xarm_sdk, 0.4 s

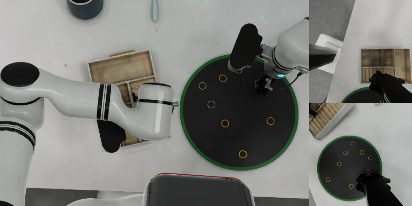R 364 -182 22, 0 -1 -100, 94 -34 0, 25. L 254 98 53, 13 4 -99, 94 32 14, 1. Camera 76 50 1067, 20 2 -98, 10 -99 0
right.set_servo_cartesian([363.7, -182.2, 22.4, 179.9, 0.5, 70.2])
right.set_gripper_position(336)
left.set_servo_cartesian([254.3, 98.0, 52.9, 172.0, 0.2, 109.1])
left.set_gripper_position(15)

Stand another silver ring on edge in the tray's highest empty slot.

right.set_servo_cartesian([362.6, -183.8, 18.0, 180.0, 0.6, 70.0])
right.set_gripper_position(326)
left.set_servo_cartesian([255.0, 98.6, 50.0, 172.0, 0.2, 109.0])
left.set_gripper_position(0)
